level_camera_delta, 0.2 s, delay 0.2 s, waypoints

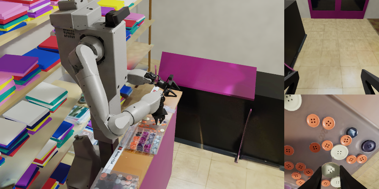R 109 1260 1504, 0 100 0, 97 0 26, 26. L 247 1151 1707, 87 36 -33, -35 -1 -94, 89. Camera 1294, 0 56 83, 100 0 0

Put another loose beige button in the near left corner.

R450490530500485500489
